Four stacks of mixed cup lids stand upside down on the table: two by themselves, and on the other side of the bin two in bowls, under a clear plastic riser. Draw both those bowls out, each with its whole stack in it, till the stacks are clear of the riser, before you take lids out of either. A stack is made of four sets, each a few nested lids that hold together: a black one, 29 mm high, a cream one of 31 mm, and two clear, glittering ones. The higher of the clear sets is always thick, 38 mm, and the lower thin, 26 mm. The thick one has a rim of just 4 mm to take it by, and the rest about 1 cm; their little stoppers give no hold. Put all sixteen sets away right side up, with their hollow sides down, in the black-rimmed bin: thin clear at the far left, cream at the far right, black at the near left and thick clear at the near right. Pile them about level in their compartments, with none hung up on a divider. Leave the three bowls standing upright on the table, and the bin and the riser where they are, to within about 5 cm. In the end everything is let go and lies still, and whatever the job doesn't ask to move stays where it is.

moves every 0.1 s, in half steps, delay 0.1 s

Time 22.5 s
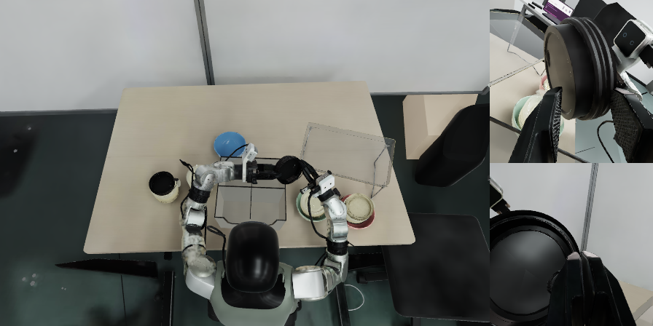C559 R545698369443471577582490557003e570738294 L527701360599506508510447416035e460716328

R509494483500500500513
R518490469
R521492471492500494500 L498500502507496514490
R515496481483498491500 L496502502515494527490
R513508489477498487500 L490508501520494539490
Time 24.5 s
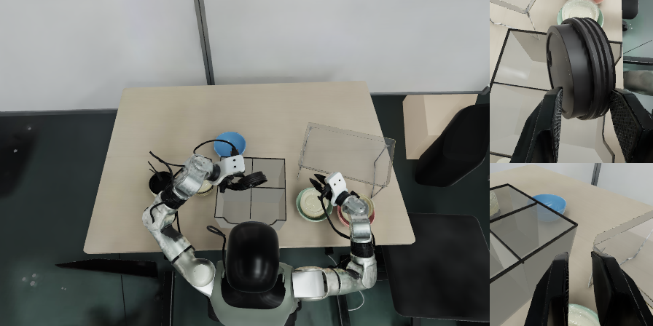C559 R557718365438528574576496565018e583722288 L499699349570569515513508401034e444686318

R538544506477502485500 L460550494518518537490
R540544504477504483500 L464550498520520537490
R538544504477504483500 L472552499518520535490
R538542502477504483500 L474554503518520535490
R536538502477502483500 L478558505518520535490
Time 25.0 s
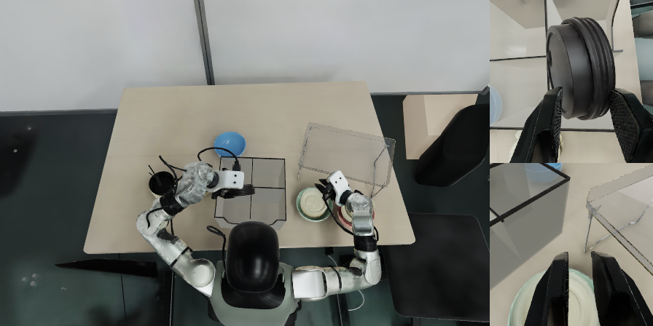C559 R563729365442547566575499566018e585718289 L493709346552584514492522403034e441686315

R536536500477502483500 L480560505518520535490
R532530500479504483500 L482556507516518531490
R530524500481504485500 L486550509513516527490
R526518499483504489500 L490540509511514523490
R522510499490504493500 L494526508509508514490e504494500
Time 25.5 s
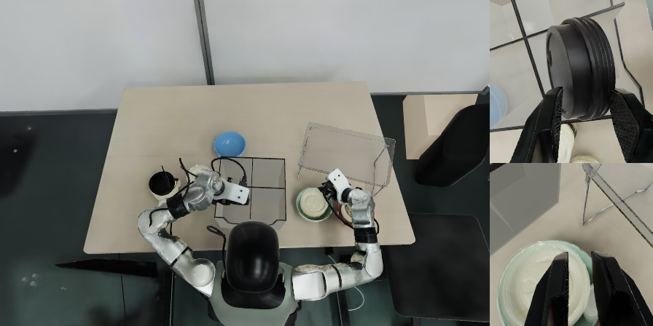C559 R567736365447563557574501567018e585714293 L490720345533593517470527409034e441687315

R518506501492506492500 L494520508507504510490e502492498
R516500503494506492500 L494520506505502510490
R516500503494506492500 L494524504503504510490
R518500501494504494500 L496520506505504510490
R518500501496504494500 L497516510507504510490
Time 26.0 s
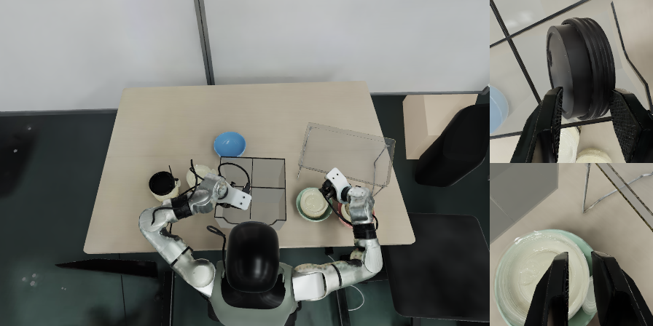C559 R568738365450569552574503567018e585712295 L489725345526595518461528412034e442686316

R518498503496506494500 L496518508507504510490
R516496503498506494500 L494514508506502508490
R514494503498506496500 L497508510
R514494503 L497504510
R514490503 L497500510
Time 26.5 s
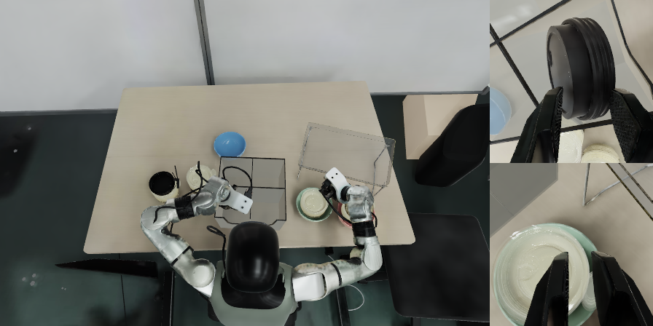C559 R569740364451572549574504567018e584711296 L489728345521596520455527415034e443686317

R514490503 L497500510
R510490503 L497500510
R506494504 L496500508
R502496502 L498498504
hold
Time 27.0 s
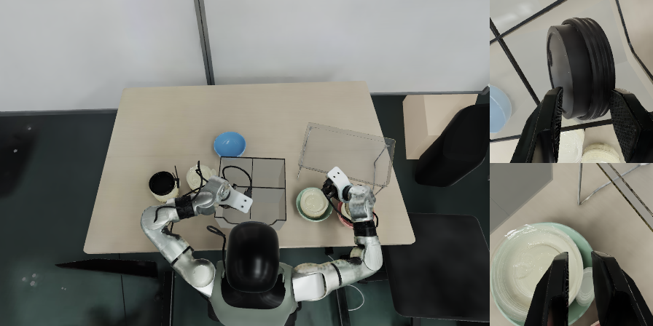C559 R570739365453572550575503566018e584711296 L489728346521596521456528415034e443686317

hold
hold
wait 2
R502518500500498500505 L502530502
R504538500500498500505 L506560506
R504546502 L506568504
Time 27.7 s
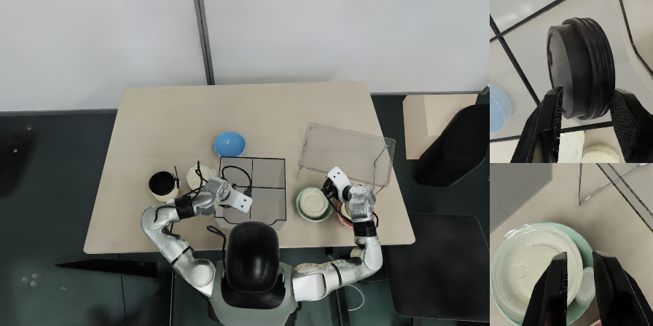C559 R571740365453572550575503566021e584711296 L489731346521595521458529414034e443688317

R502538502 L508570504
R502530500 L508574506502500500490
R500526498 L508570506
R500520498 L504548506
R498514500 L504532506
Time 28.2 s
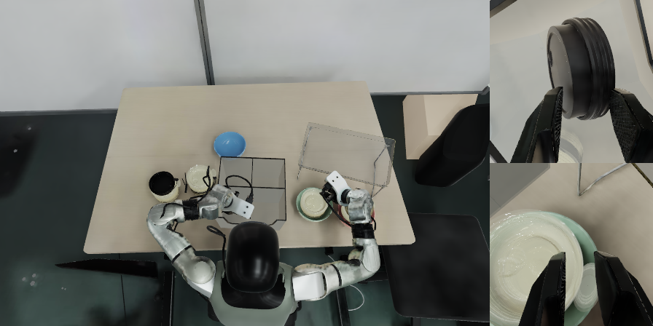C559 R571745365453572551575503566022e584714295 L491746347521595521458528414034e444695321

R500514498498500500479 L504518504
R498514498498500500479 L504508502
R500512498498500500490 L504502502500500500514
R498510496 L506500504
R498506496 L506500502498502500508
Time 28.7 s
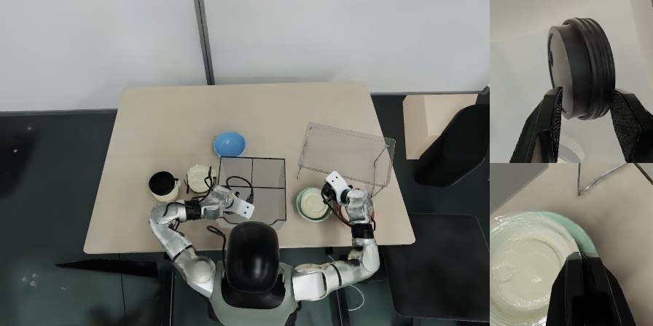C559 R571746365453572551575502566001e584715295 L491749349521595522459529414040e445697322

R498502496 L502498500
R498486496 L500484494
R500470496 L497468490
R496464498506500506500 L512446491498492494500
R490468499513500511500 L528432493491484486500
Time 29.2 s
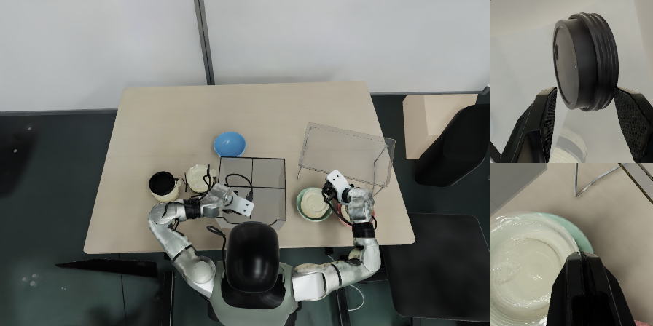C559 R572743365454573551575501566001e584713295 L490746350521595523460529413043e445695321

R486476499515500513500 L532436494489480485500
R484470503517500511500 L536436500489478483500
R480466503517500511500 L544436502487478483500
R478466503517498513500 L548436503487480481500
R474460501517500515500 L552432507485478477500e539488518
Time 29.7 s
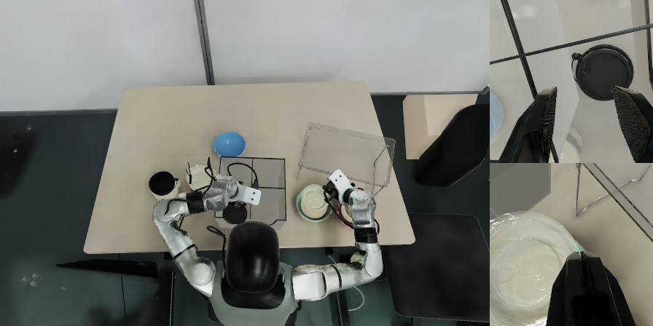C559 R570737365450564559576499565001e585714292 L498732350528594521476528407043e449690323

R468454502521500517500 L555426511483476473500e541486516
R462448502523500519500 L555422515480474467500
R460446502523500519500 L547424518480474467500
R462442502523500519500 L543436510478480465500
R462444500523500517500 L538442508480482463500
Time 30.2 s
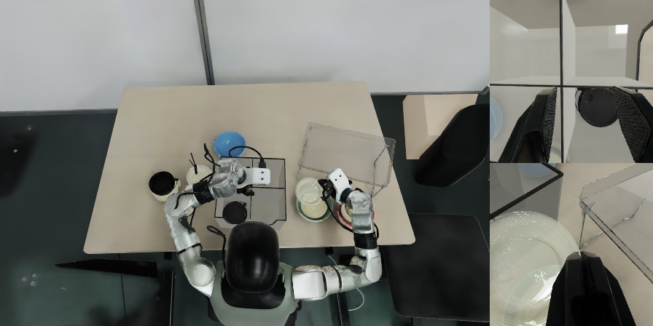C559 R564726366445548568577497564001e585717291 L509717354544588515499518402043e457687326

R464446500523500517500 L532448506480484463500
R464450500521500517500 L530452506478484463500
R466452500521500519500 L526460505478486463500
R466452500521498519500 L522464503478488461500
R468452502523498517500 L520468499480490461508
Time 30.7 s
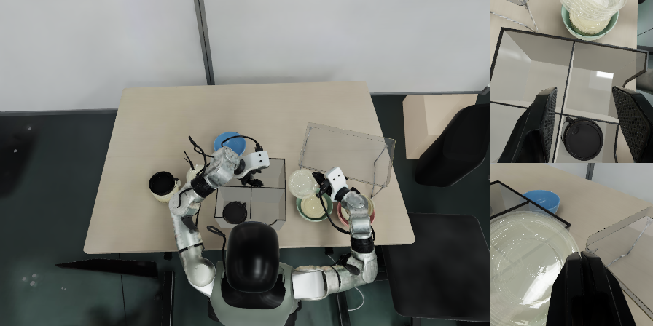C559 R557714367441528576578494562001e583721291 L514707357565576511516500401043e460688327

R470454502523500517500 L520466497482492459508
R472460499523500517500 L520470495482494459509
R472462499523498517500 L520470495482494459505
R474464499523498515500 L518470493482494459507
R476470499521498515500 L516472491484496461505
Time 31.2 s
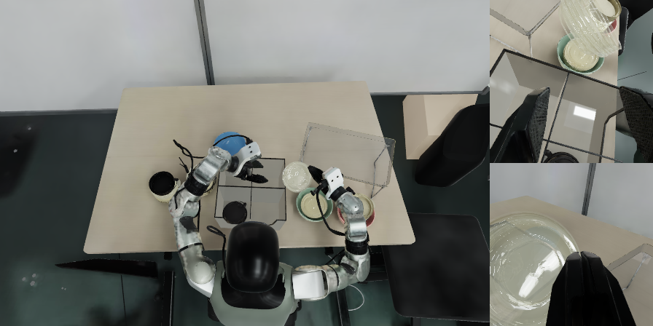C559 R552704368440508580579492560001e580726293 L516703360583555509524480405056e458695328

R482480499515498511500 L513476489491500472500
R484484499515498511500 L513478489493502474505
R486486499515498511500 L513480489493500474505
R486488499515498509500 L513482487491500472500
R488492501517500509500 L513478485490500468500e488530495
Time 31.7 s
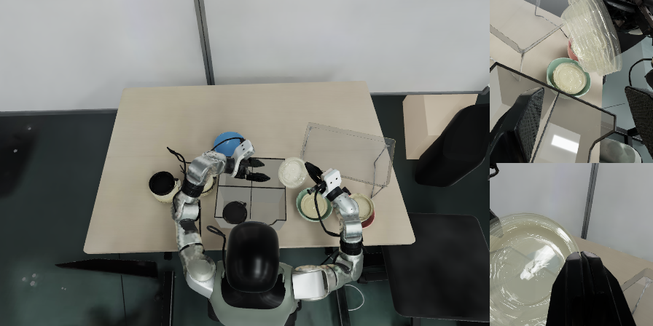C559 R549699367440492579580491560001e577730294 L517702360592537510524464410064e457703329

R486494501519500513500 L511478487488498463500e486538493
R484496499521500515500 L513476487488498457500
R484498499523500513500 L515474485488500457500
R486500497514500507500 L513472485496502470500
R488504499506498504500 L509474485503504484500
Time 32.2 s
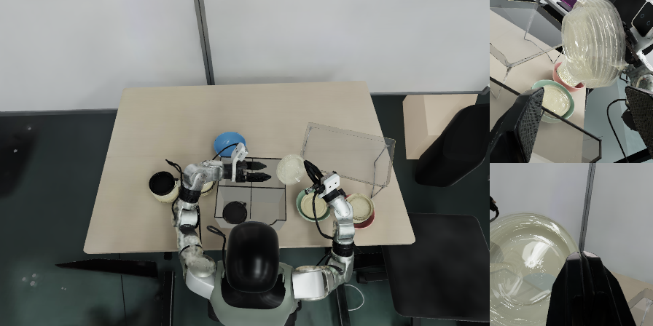C559 R548696368443475578582490557001e572736294 L518702361598515513518448417064e455713327

R490508499 L507480486506504494500
R490508499 L509486485504506496500
R490508499 L509488483504506496500
R490508499 L509488485504506496500
R492506498 L507490488502506498500
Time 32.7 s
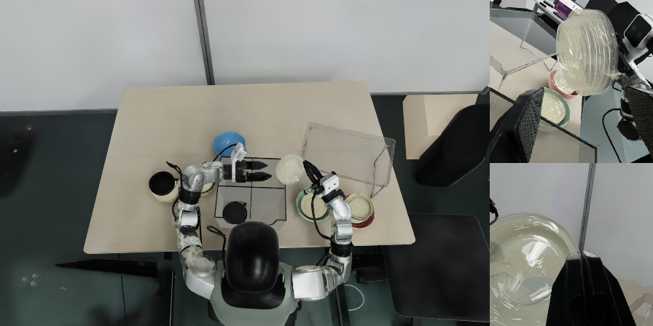C559 R547696367443473578582490556001e571737293 L518700360599510513516448416064e455715327

R496504498 L504496494
L502498496
hold
hold
hold
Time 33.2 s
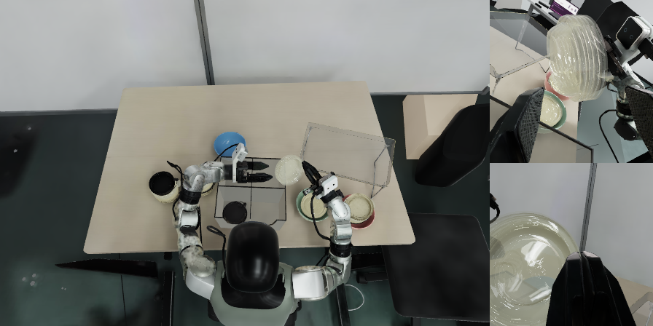C559 R547697367443473577582490557001e571737293 L519699359599509511514448416064e456715327

hold
L522504505506500504500
R502500500 L543506510512500507500
L543508512510498505500
L525510513506496504500
L511506509502496502493
L504504508502496502494
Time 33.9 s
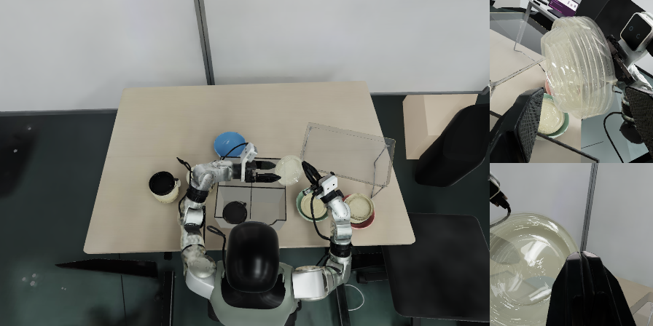C559 R546697367442473577581490557001e571737293 L526700359599511510514452413063e459714328

L502502506502498502460
L502502504502498500460
L502500504502498500460
L502500504502498500460
L500500504500498500460
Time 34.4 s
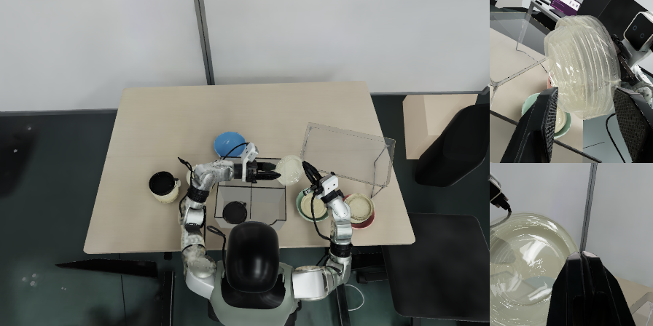C559 R547697367443473577582490557001e571737293 L526700360599512510515453413042e460714328

L500500502500500500460
R498500500500500500518
R498500500500500500518
R507494484500500500513
R516490469
R516492469492498494500 L498498498513506509490
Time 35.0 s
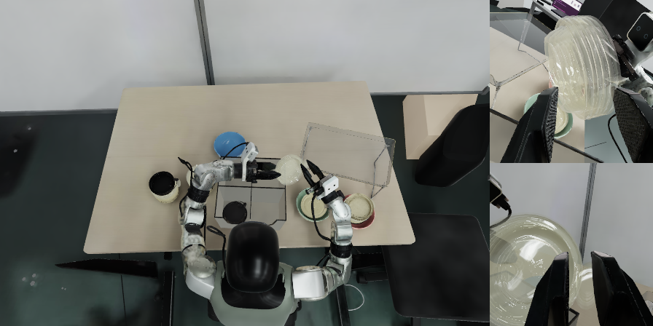C559 R548697366443473578582490557017e572737292 L526700360599512511516453413041e460713329

R511496479483496489500 L498500496523510519490
R507506490477496483500 L494504498532512528490
R508512494475496483500 L492510498532512530490
R510516495475496485500 L488510497532512530490
R514520497475496485500 L486512495532512530490
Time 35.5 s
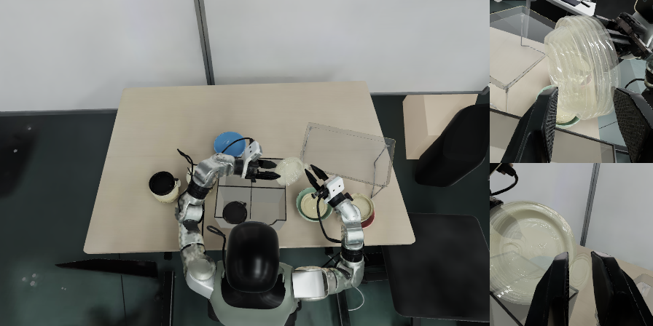C559 R550698363439490579579489560017e578731290 L526699359597525505512472405041e459706329

R516526501475498485500 L484510493532514530490
R516530503475498485500 L483510491532514530490
R516536503475498485500 L483510491532514530490
R518540505475498485500 L481510489532514530490
R522544507475498485500 L481512489532516530490
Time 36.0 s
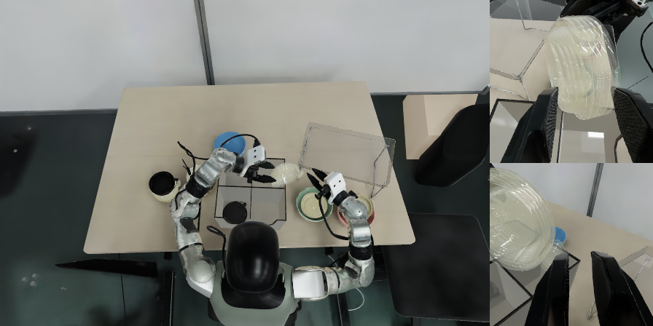C559 R552704363437512577576491564017e582723289 L523699356590544503504498400041e458698329

R526548509475500483500 L481514489532516530490
R528552509475500481500 L481516489530516528490
R528552509475500481500 L479516489530516528490
R531554510477500481500 L480518491530516530490
R533554510477500483500 L482520491530516530490
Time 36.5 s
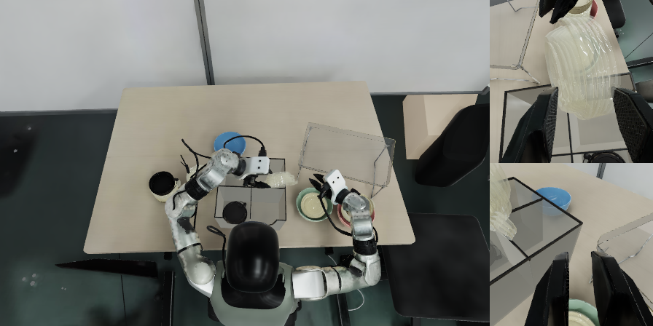C559 R556716364438535570573494568017e585718289 L520701351579562502487520403041e456692327

R535556510479500481500 L482526491528516531490
R535556510479500481500 L482530491528518531490
R534558508479500481500 L483534491528518531490
R536558508477500481500 L485538491528518531490
R536558506477500479500 L486544493526518533490
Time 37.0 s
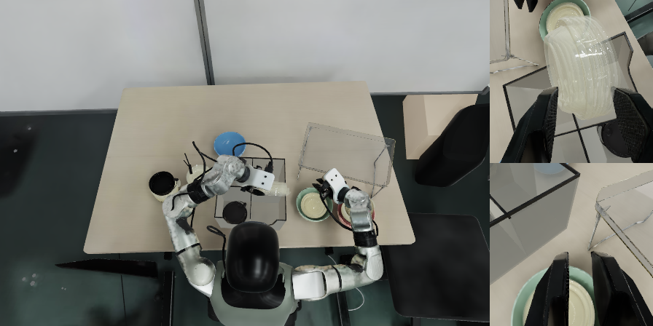C559 R561729365442554561571497570017e585714292 L517707347563578506465534413041e455689326

R538556506477500479500 L488548495524520533490
R536554504477500479500 L492558496524520533490
R536550504477500479500 L496568496522522533490
R532544502477500479500 L498574498520520531490
R526538501479500483500 L500572502517518527490
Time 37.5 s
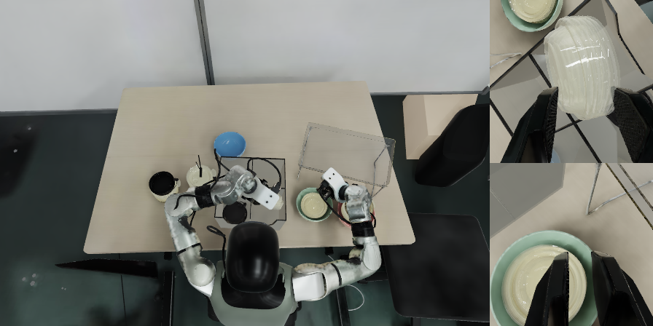C559 R567741366449571548569500573017e584712297 L516719344543590510442536427041e457689327

R520530501485500487500 L500562506513512521490
R516518501489500489500 L502552508509510518490
R512508503491500490500 L503542510507506514490e516502505
R510502503494500492500 L503536510505504512490e516502505
R510504503494502494500 L501528512504502508490
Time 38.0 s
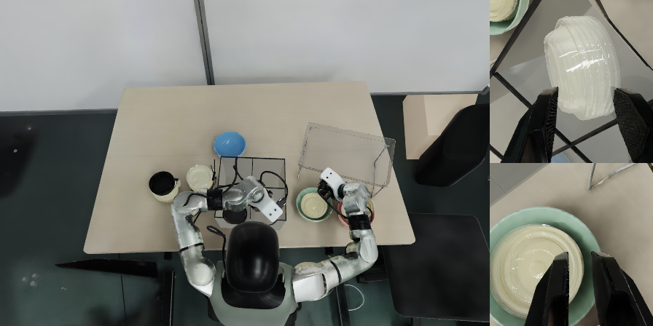C559 R569746365455580539567502574017e582711301 L516731344530595513428531437041e461691328

R508502504496502496500 L502524508502502506490
R506498504498502496500 L501518512504500504490
R506498504 L503518510504500504490
R506496506500502496500 L501518510504500504490
R506496506500502496500 L503518510504500504490
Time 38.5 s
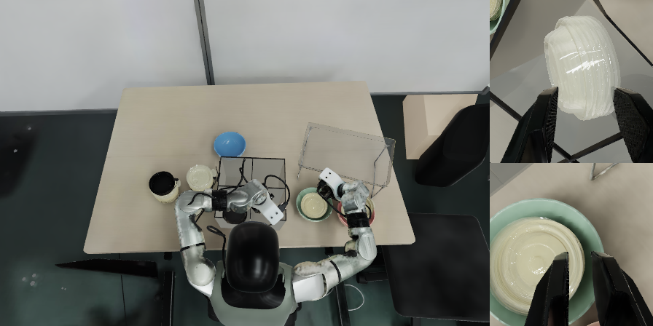C559 R570748365457583535567504574018e582711302 L517736344525596513425528441041e464691329

R506496506 L501512510
R506494506 L501506510
R504492506 L501502510
R504492506 L501500510
R504492506 L501500510
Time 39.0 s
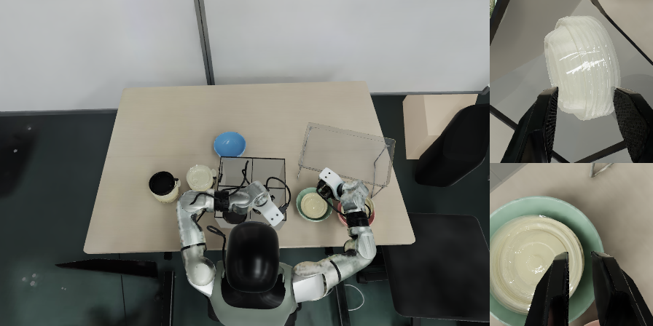C559 R570748365458584534567504574018e581711302 L517738344524596514423527442041e465692329

R504492506 L500500508
R502494504 L500500506
R500496502 L500498504
hold
hold
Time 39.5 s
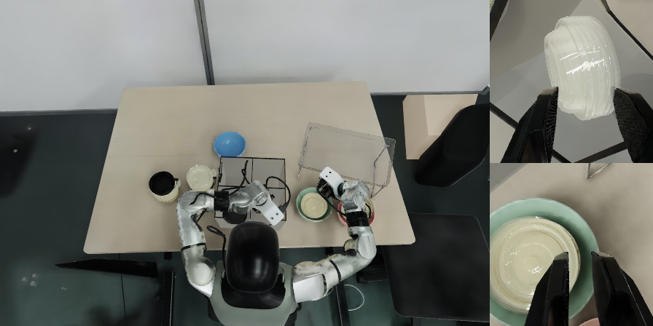C559 R571747366458584536568503573018e581711303 L517738345524596515424528441041e465692330

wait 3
R504526500 L500530504500502502490
R506554500 L502560508500504504490
R508550498 L500554506500504506490
R508534500 L500536504
R506524502 L500524504
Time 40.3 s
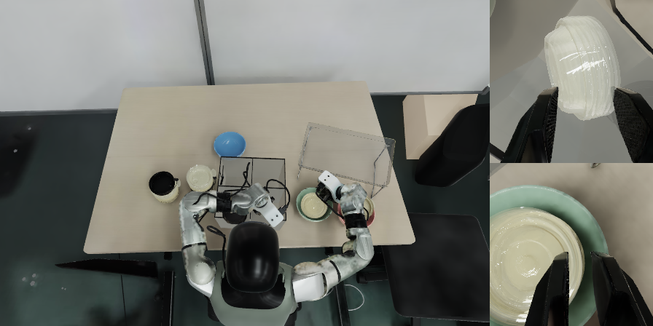C559 R570754365457584535567503574018e581714302 L517745346523596514424527441041e466696330

R504522500498500498483 L502520502
R504514498498500498483 L502512502
R506512496498502498494 L504506502500502502514
R504510496 L506504502498502502506
R504506496 L504504500498502502510
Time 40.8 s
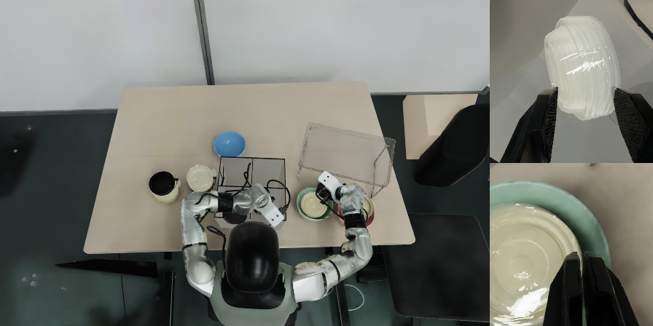C559 R571756366458583536567502574003e581715302 L518748347523596515423527442045e466697331

R504502494
R504472494 L498486494
R504442494 L494472492
R500440498506502506498 L500462492492488492500
R494460498513502511498 L506462492485476485500
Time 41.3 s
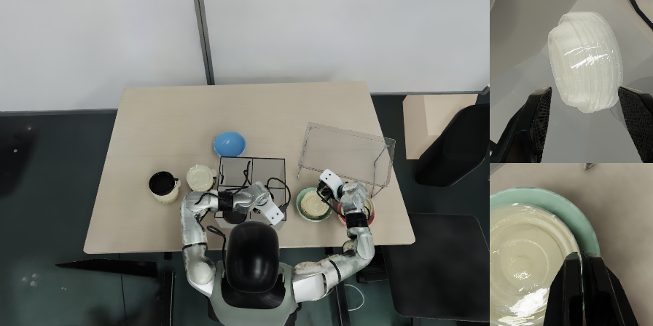C559 R572750366459584536568501573003e581713302 L518745348523596516424527441052e466696330

R486468501519502517498 L516456493479468479500
R484462505523504517498 L518450499477464477500
R478452507525502517498 L520444503475464475500
R476448507525502517498 L520438505475466475500
R474446505525504517498 L520436505475470473500
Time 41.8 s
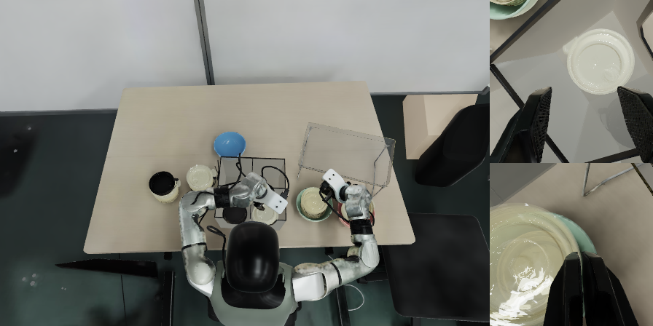C559 R569744366452574547570499572003e583713297 L520735348534594509445528421052e465694330

R472444505523504519498 L518434507475470473500
R470440506523504517498 L514436505472472471500
R468438506523504517498 L510434507472472471500
R466440504523502517498 L506438508472474469500
R464438504523502519498 L503438510472474469500
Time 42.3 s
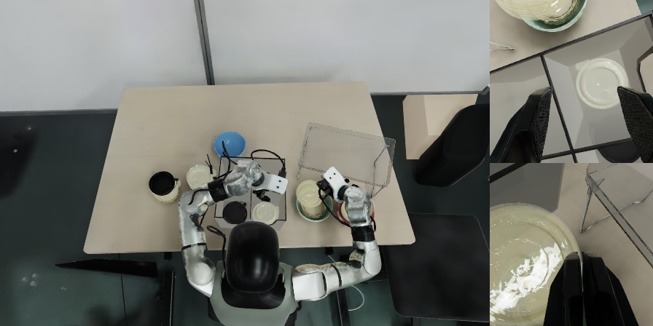C559 R564733367447560560572495569003e584714294 L523722351551586502470520407052e465692330

R466438504523502519498 L498442508472476467500
R466438502521502517498 L496446508470478468500
R466440502521502517498 L494450506470480468500
R466442502521502517498 L494454506470480468500
R468442502521502517498 L492458504472480467500
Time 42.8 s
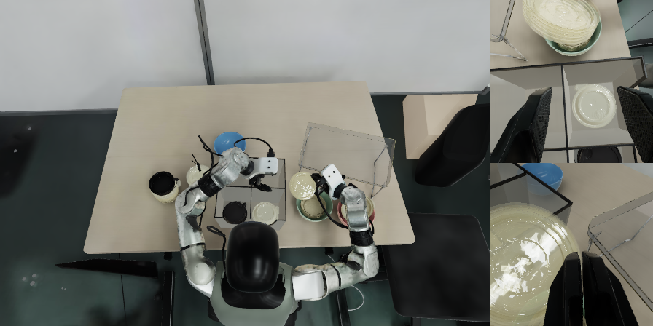C559 R557720368443542570575493566003e583717294 L522711355570572499492506400052e462692329

R470442502521502517498 L494460504472482465500
R472446499521502517498 L494462502472482465500
R472450499521502517498 L494464502472484463500
R474452499521502515498 L494468500472484463500
R476458499519502513498 L498470498474486465500
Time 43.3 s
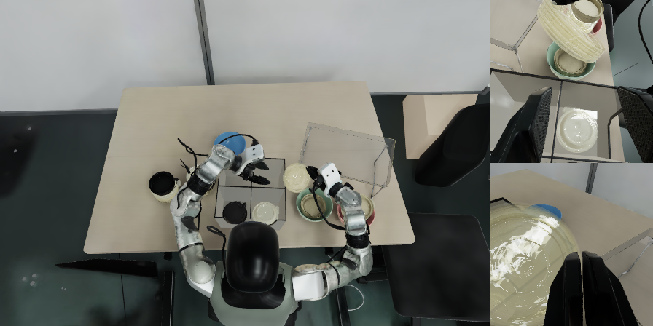C559 R551709369441523577578491562003e581721296 L519704358586552500509485402052e459696329

R482472499513500509498 L502476494483492475500
R484478499513500509498 L502478492485494477500
R484480499513500509498 L502482494485494477500
R484480497515500511498 L502482492485494475500
R490488497508500508498 L505484490491500484500
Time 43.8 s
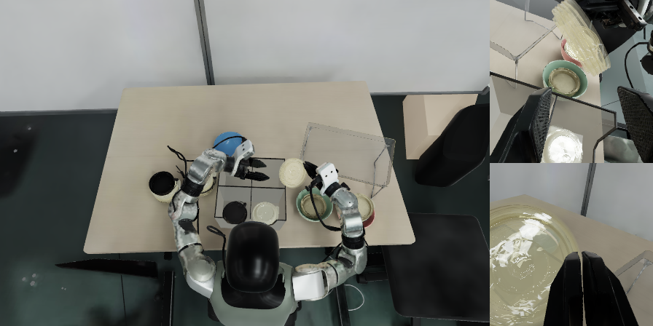C559 R548702370441510580580490559003e579724298 L517701360594534504516468406052e456702328

R490490497510500507498 L507484488491500482500
R486488497513500509498 L507486490487496477500
R486488497513498509498 L507484490485496475500
R488490499515500509498 L509480487484496471500
R490492499519502511498 L511482487482492467500
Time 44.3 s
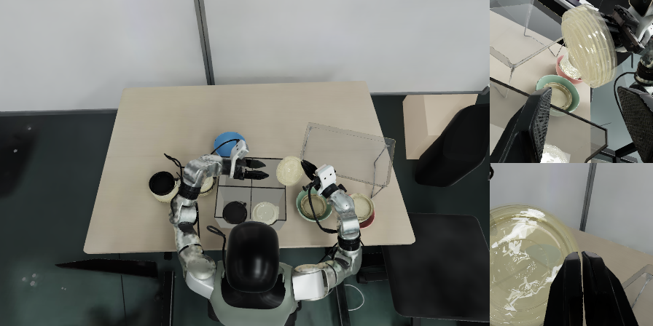C559 R546700370442499581581491558003e577728298 L517701361597521508517456412052e455708328

R492496498514502507498 L509484485487496475500
R494496498508500502498 L509480483497502486500
R494500498 L507484486504506496500
R494504498 L509490483502508498500
R494504498 L509492483502508498500
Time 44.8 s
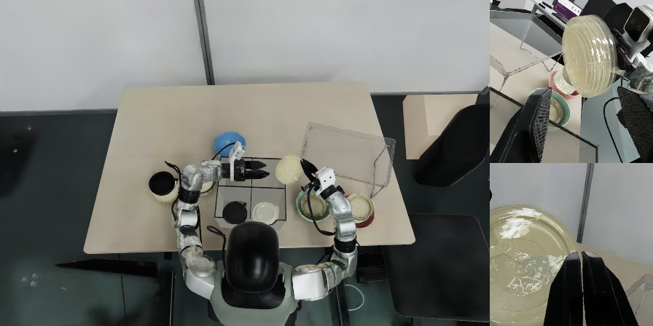C559 R546698369443491582582490556003e575731297 L517700361599510512516448416052e455714327

R494504498 L507492486502506498500
R496504498 L507494488502506498500
L506498492
L504500496
hold
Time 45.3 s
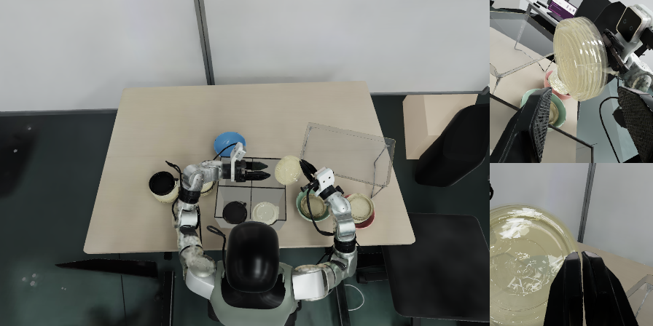C559 R545699369442491581582490557003e575732297 L518699360599509510513448415052e456714327

hold
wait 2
L524502497496494500500
L548504491490490501500
L542502490492492500500
L522500497496494500500
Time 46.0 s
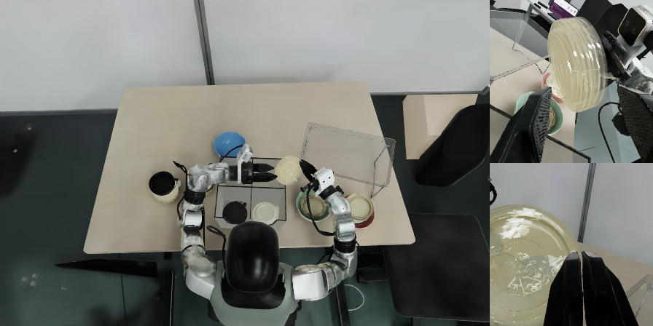C559 R545699369442491581582490557003e575732297 L524699358599509512514446417052e459716328

L504502504498496502492
L502504502498498500492
L498502504498498500460
L498502502500498500460
L500500500500500500470
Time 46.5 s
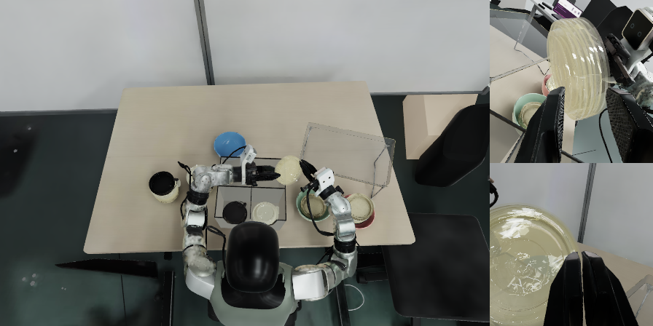C559 R545699369442491581582490557003e575732297 L526699358599510514517445418031e461717328

L500500500500500500471
L500500500500500500471
hold
R502500500500500500516
R502500500500500500516
R511494485500500500512
R521488471
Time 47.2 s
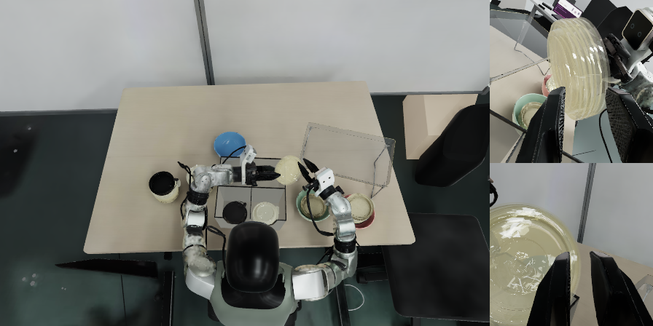C559 R545699369443491581582489556017e575731297 L526699358599509514517445418030e460717328

R521480471492500498500 L470506510501500510490
R513476479488498497500 L441510519501498520490
R511480487482498497500 L425518528504494530490
R512482495478498499500 L425526526502494534490
R516480503474500499500 L423530526502496538490e455436486
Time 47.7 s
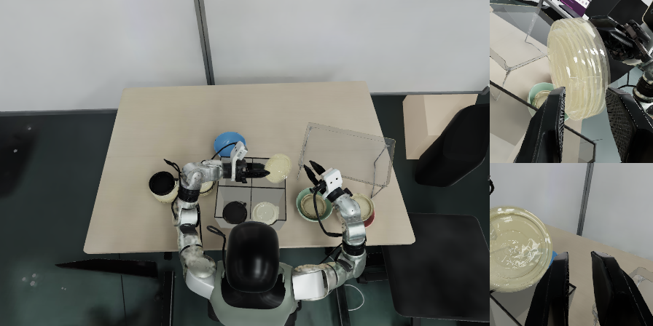C559 R549695365443499582582491557018e579725296 L516699360597519515522449417030e455711327

R512486505478500499500 L439528523500496532490e465446486
R515490509476500499500 L439536527500494534490
R515490511472498497500 L439540525502496538490
R519482515470500496500 L430544534506492546490
R521490519466500496500 L434550532505492548490
